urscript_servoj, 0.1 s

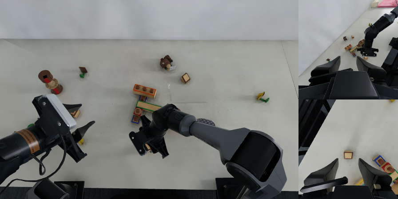R joints 50 106 -63 22 47 -85, 181 8 65, -13 23 -96, 86 51 0, 55. L joints -34 44 -62 -4 62 25, 175 165 368, 62 -45 -64, -73 -62 -27, 45. Camera 2 2 849, 42 1 -91, 1 -100 0
servoj([0.8784, 1.8585, -1.0985, 0.3803, 0.8190, -1.4920]) # right
rq_move(114) # right
servoj([-0.5894, 0.7650, -1.0857, -0.0637, 1.0815, 0.4282]) # left
rq_move(140) # left

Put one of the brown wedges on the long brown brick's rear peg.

servoj([0.8844, 1.8693, -1.0932, 0.3832, 0.8037, -1.4932]) # right
rq_move(113) # right
rq_move(138) # left
